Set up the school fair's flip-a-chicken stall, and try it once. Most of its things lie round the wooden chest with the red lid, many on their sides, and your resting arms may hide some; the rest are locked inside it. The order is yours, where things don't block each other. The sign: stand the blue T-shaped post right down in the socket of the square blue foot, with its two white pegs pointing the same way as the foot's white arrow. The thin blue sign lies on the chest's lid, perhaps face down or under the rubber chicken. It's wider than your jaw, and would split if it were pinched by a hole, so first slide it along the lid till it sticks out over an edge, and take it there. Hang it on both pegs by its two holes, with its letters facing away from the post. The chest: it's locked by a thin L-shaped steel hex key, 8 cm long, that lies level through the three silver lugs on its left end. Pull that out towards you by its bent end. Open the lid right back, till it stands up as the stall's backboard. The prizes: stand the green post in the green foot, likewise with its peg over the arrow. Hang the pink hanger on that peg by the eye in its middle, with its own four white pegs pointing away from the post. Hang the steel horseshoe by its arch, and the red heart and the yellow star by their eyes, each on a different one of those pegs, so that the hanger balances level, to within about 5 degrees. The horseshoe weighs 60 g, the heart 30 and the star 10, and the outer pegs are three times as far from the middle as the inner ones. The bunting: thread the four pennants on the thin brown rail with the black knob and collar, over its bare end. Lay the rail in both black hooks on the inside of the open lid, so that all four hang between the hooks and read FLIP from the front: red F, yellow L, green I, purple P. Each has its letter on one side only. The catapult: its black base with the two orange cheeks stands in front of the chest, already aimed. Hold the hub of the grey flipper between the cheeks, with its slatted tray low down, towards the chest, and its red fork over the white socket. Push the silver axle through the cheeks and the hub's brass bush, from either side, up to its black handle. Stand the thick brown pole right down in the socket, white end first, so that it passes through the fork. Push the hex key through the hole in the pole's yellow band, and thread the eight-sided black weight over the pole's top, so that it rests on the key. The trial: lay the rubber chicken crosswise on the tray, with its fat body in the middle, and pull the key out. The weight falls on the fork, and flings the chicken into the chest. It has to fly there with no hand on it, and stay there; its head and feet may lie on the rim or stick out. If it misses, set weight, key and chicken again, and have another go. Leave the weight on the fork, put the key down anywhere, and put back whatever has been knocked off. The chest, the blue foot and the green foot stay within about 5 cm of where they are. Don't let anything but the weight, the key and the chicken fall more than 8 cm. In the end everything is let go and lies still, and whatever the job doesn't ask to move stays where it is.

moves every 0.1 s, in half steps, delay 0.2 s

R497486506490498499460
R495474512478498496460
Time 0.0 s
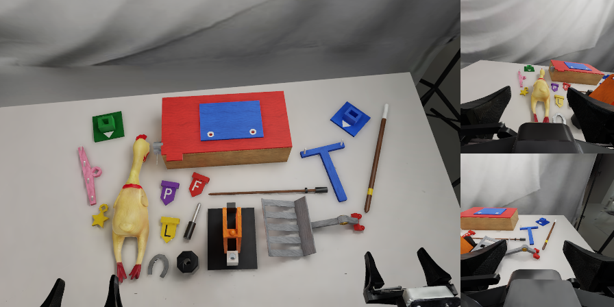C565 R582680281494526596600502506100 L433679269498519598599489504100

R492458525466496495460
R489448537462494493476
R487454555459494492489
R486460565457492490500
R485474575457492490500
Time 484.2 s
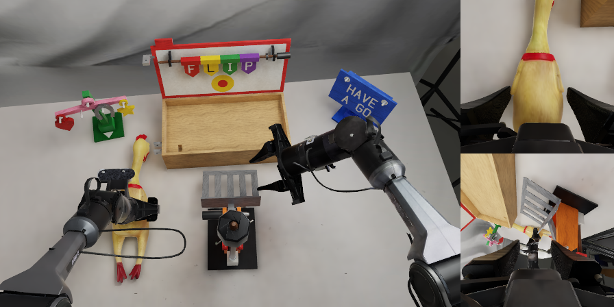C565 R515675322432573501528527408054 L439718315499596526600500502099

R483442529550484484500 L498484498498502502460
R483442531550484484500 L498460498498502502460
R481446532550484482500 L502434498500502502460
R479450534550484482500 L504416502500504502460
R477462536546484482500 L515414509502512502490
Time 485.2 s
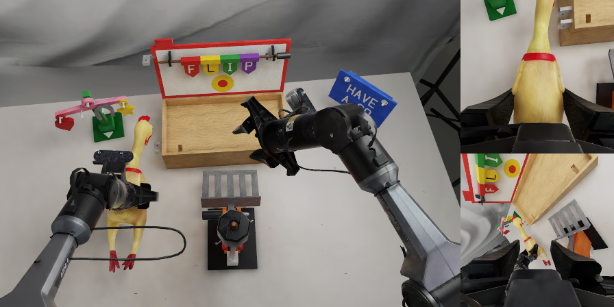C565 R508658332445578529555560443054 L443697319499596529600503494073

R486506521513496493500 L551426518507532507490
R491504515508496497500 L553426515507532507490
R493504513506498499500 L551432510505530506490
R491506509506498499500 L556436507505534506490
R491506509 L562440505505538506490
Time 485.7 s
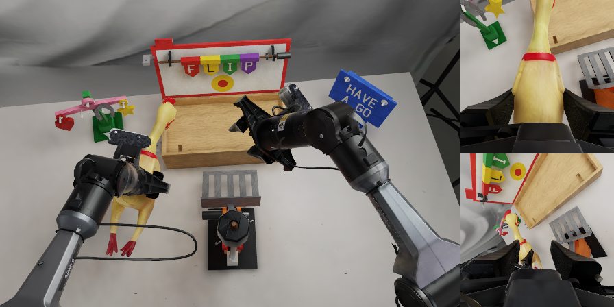C565 R507658334447579531559561447054 L453683323502594535596507474073

R493506509 L550458500503532506490
R493506509 L560470499502534502490
R493506511 L570478500502538502490
R493506509 L584488503506544499490
R493506509 L586498505508544497490
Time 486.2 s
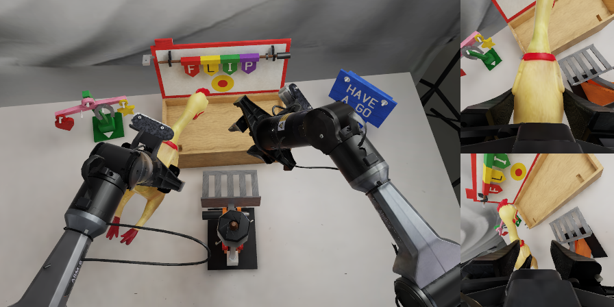C565 R507658334447579532559561447054 L464673325508592538587511452073

R493506509 L566504506506532497490
R493506511 L558502507508526497490
R493506511 L552500506510522495490
R493506507 L550500506510520495490
R495504506 L544502506508518497490
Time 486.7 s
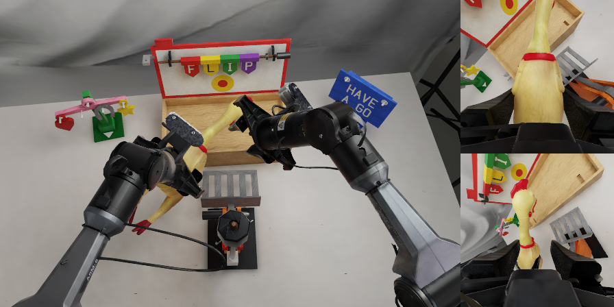C565 R507658334447579532559561447054 L477673326519590539575513435073

R495504506 L536506501504514496490
R495504506 L524508500502510498490
R495504506 L522506500502508498490
R495504506 L522506500504508498490
R495504506 L524506500504510498490
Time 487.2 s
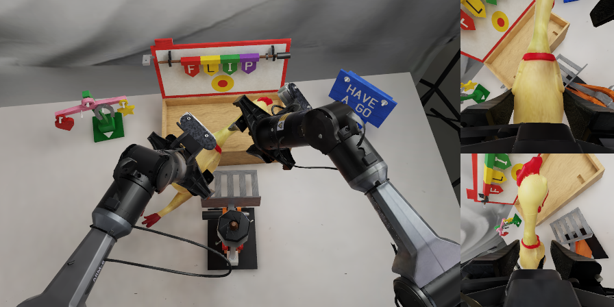C565 R507658334447579532559561447054 L483672326524588541569514429073

R495504506 L524506500504510498490
R498504504 L524506500504508498490
L518506500502506498490
L512508499
L508508499
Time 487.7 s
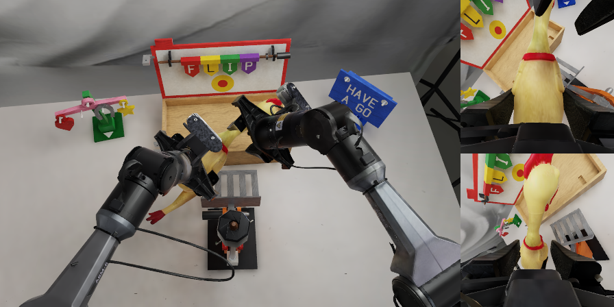C565 R506659335447578533560562448054 L486672327527586543566516427073

L506508499
L506508499
L506508499
L506506499
L504504498
hold
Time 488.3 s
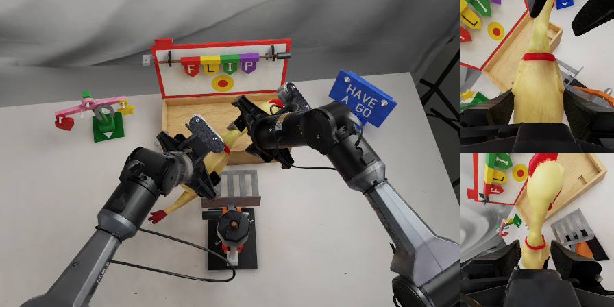C565 R506659335447578533560562449054 L487673327527586543565516426073

hold
hold
R489516507498498502500
R481528512496498502500
R481528512
R479524508
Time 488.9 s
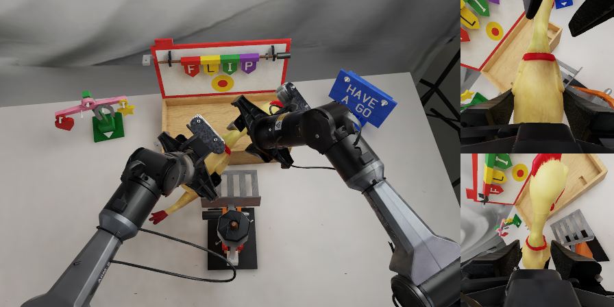C565 R506661336448579532560561449054 L487673327528586542565516426073

R479518506497500506500
R481514506497500506500
R484514505
R488510501
R488508501
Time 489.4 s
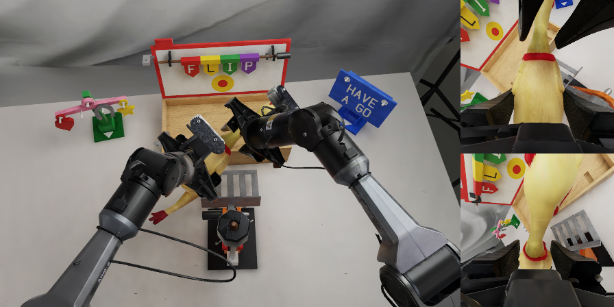C565 R503667338447579531560561448054 L487673327528586542565516426073

R486508501
R486510503
R484510503
R488504501
R492500499
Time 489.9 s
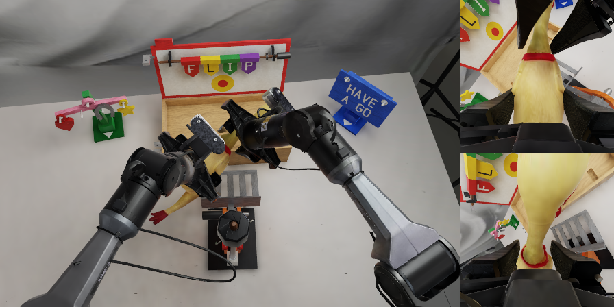C565 R501669339447579531560560448054 L487673327528586542565516426073

R494496497
R496494498
R496494498
R496494498
R496496498
R496496498
R494496497
R494496497
R496496498
R496496496
R496496496
R496496496
R496496496
R496496496
R496496498
R498498498
hold
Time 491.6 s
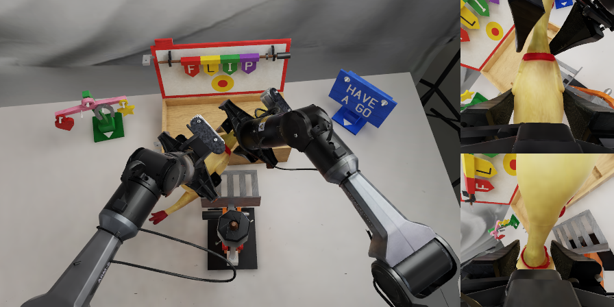C565 R500670339447579531560561448054 L487673327528586542565516426073

hold
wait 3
R500498500500500500460
R500498500500500500460
R500498500500500500460
R500498500500500500471
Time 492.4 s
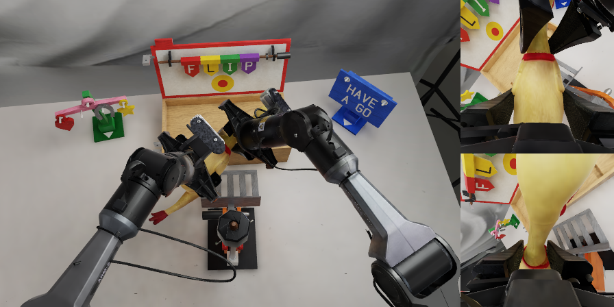C565 R500670339446579530559561447029 L487673327528586543565516426073

R500498500500500500471
R500498500500500500471
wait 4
L500500500500500500524
L500500500500500500524
L500500500500500500519
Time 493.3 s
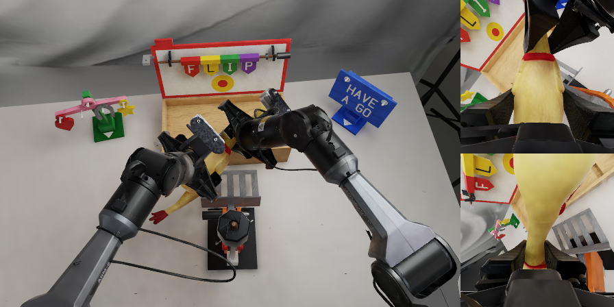C565 R500670339446579530559561447029 L487673327528586543565516426078

L500500500
hold
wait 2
L491480489
L484460481
L472442472500498500500
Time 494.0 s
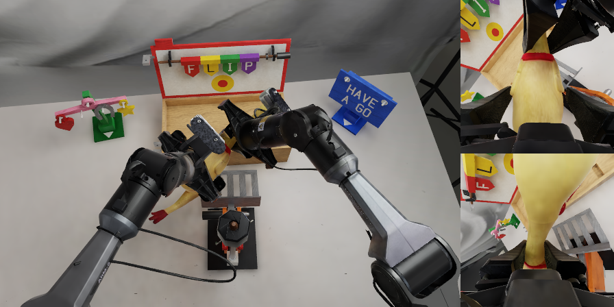C565 R499669339446579530559561448029 L487673327528586543565516426096

L462432471500496500500
L450432474504490498500
L436434478506484497500
L439448483506484497500
R510504499496506502490 L431460484506480497500
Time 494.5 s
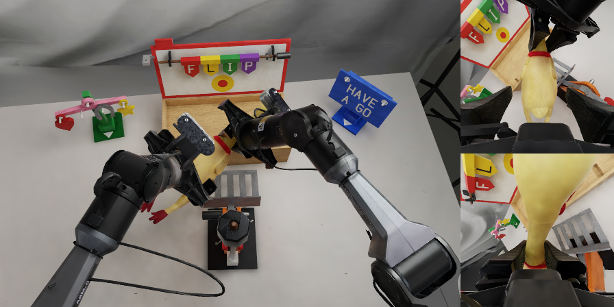C565 R499669339446579530559561448029 L481659321528584546567517428096

R518510498492514503490 L423468483508478497500
R522514496488518503490 L417468483510474495500
R528510496488524505490 L413468484514474495500
R532506501489530507490 L411468484516474495500
R536506501489532507490 L411472484518474496500
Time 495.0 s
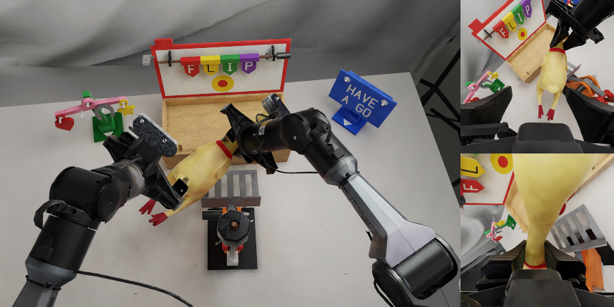C565 R501673337448581527556556439029 L467651317525579555577518439096

R538508501489532507490 L411478480518472496500
R538510499487532507490 L410484476518472498500
R538510499488532505490 L410488474516472497500
R541512495487536507490 L410496472514472499500
R545514494487538507490 L412504470514470499500
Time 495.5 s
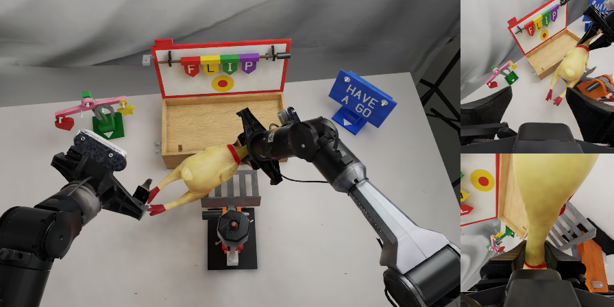C565 R508677335452583528540549423029 L450646311517571568587522456096

R539510495491532507490 L430506476512476501500
R541514493489534507490 L443508481508482501500
R545516490487538507490 L453510486506484503500
R537512493492530505490 L467508491504488502500
R532514497494526503490 L480504496502494502500
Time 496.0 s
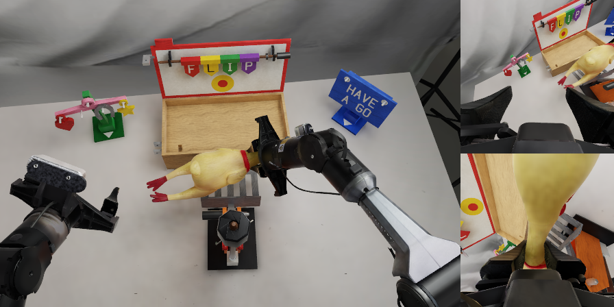C565 R515682331456585529519540410029 L437647306507566575593523471096

R528514498496522504490 L486500501
R526516498496520504490 L488500501
R522512500498518504490 L490500501
R516510503502512502490 L492500501
R512508505504506502490 L494500501
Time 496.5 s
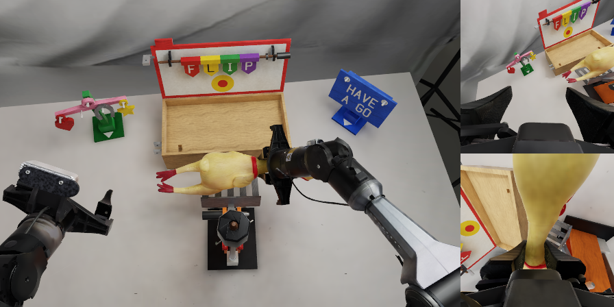C565 R519687329460587529505534406029 L435648305505566575593524473096

R509510507 L494500501
R507510507 L494500501
R505510506 L492500501
R505510506 L492500501
R506508505 L494500501
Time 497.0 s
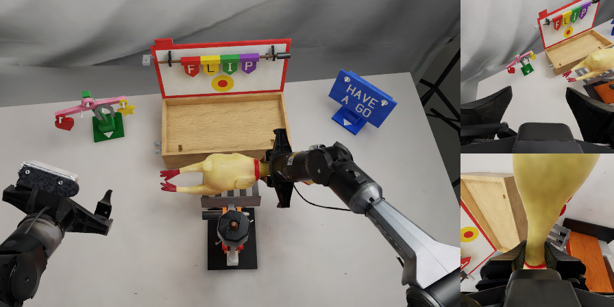C565 R520689329460587530503534406029 L435648305505566575593524473096

R506506505 L496500502
R506504505 L496500502
R505502506 L494500501
R506502505 L494500501
R504500504 L496500500
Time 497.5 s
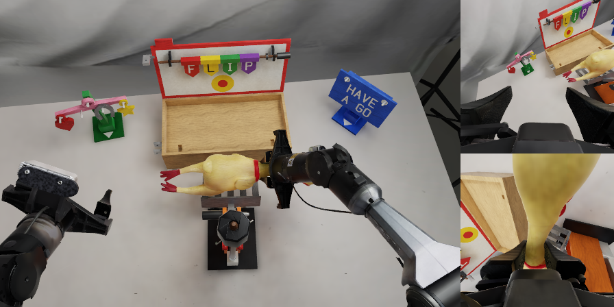C565 R520690329460586531503535406028 L435648306505566575593524473096

R504500504 L496500500
R504500504 L496500502
R504500504 L494500501
R504500504 L494500501
R504500504 L494500499
R504500502 L496500500
L496500502
L496500502
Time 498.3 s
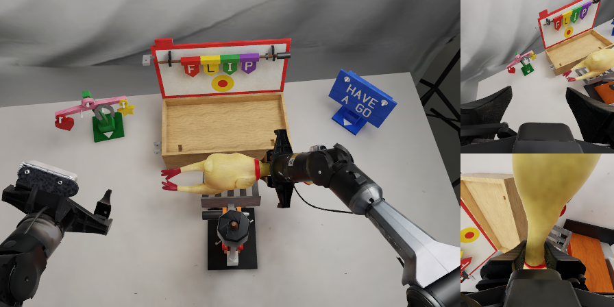C565 R521690330460586532502536407028 L435648306505566575593524473096

L494500501
L494500499
R500516500498500502490 L496500502
R500534500496500504490 L496500502
R500546500494498505490 L494500499
R500554500494498505490 L494500501
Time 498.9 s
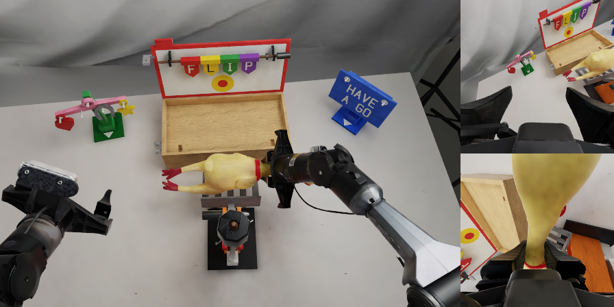C565 R521692330459586532502535406028 L435648306505566575593524473096

R500544498494498503490 L496500502
R500536498 L496500500
R500532500496500504490 L494500499
R500526500 L494500501
R500524500 L496500502
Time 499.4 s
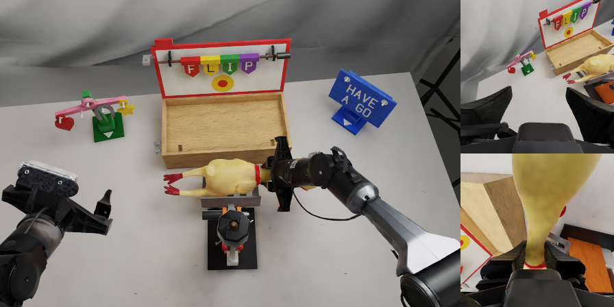C565 R521700330456585529501532405028 L435648306505566575593524473096

R498522498 L496500500
R500522498 L496500500
R500524498 L494500501
R500524498 L494500501
R498522496 L494500501
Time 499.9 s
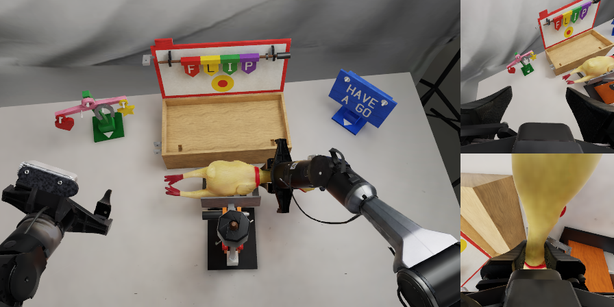C565 R521703330455585528501532405028 L435648306505566575593524473096

R498516498 L496500500
R498512496 L496500502
R498510496 L496500502
R500510496 L496500500
R500510496 L496500500
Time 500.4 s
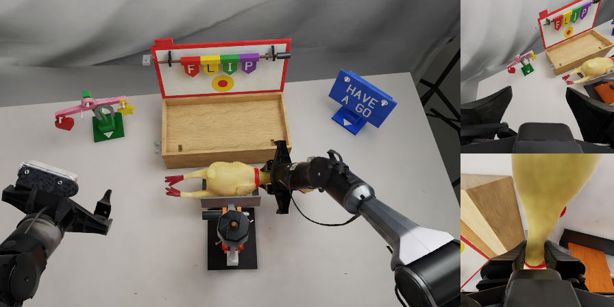C565 R521704330455585529500532405028 L435648306505566575593524473096

R498510496 L496500502
R498510496 L496500502
R500510496 L496500500
R500510496 L496500500
R498510496 L496500502
R498510496 L496500502
R500510496
R500510496 L496500500
R500506496 L496500500
R500504498
R500506498
R500506498
R500506498
R500506498
R500508496
R498508496
R498508496
R498508496
R500506496
R498506496
R498506496
R498506496
R498506496
R498506496
R498506496
R500504496
R498504496
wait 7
R500500498500498500526 L526500496498508498460
R500500498500498498526 L551500492497516494460
R508486495500498498520 L575498486497524492460
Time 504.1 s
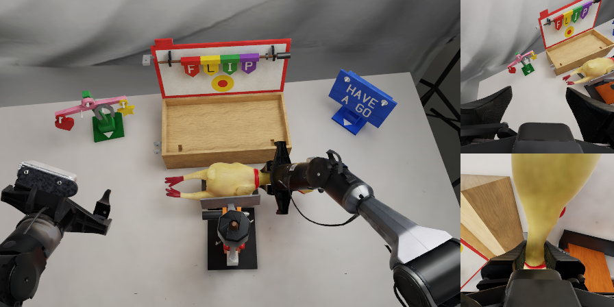C565 R521705330455585528500532405032 L435648305504565575593524473082

R517472489 L590498480495530490464
R519462486 L592496478495530488477
R527450484502498498500 L593494472493530487491
R535448487506496499500 L593492468493532487500
R537448487506494497500 L591490466495532488500
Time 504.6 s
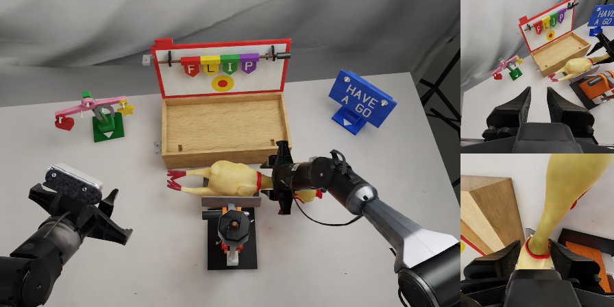C565 R523701328455585528501532405052 L450648303520567572588519457027

R545448490513490493500 L592488460495534488500
R553448491519484488500 L590486456495534488500
R557448493521482486500 L586486453493532487500
R557452493523480484500 L585486451493532487500
R557454491526480482500 L585484447493534487500
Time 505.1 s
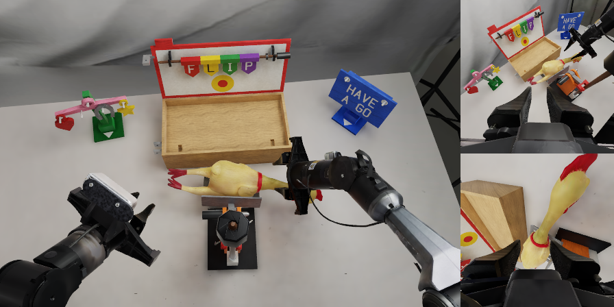C565 R531692327457584532508539408052 L467647295540567563578512439027

R555456491526480482500 L581484445495534490500
R559454491526480480500 L578482438495534490500
R563452489526478476500 L576482434493534487500
R555460489524482478500 L563484443493530489500
R562460485526480476500 L552486452495526492500
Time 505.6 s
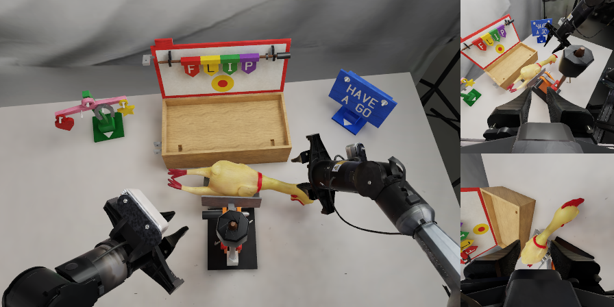C565 R542683326462583541524552418052 L482645285556566550564505423027

R568456480528478472500 L544486456495522492500
R576450476531476467500 L531488469497516494500
R578448475531474465500 L520488480498510496500
R579452471529476462500 L513490487498506498500
R577456469530476460500 L511492489
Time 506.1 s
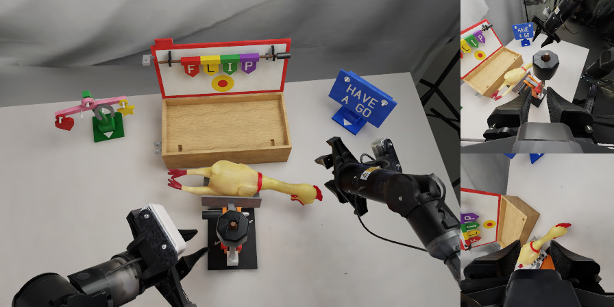C565 R554674322469580551545560434052 L489644279564565542554501416027

R573460464528476458500 L509492491
R574460462526478458500 L507494491
R572462460524478456500 L507494493
R570464458524480456500 L507496493
R568468456522480454500 L507494493
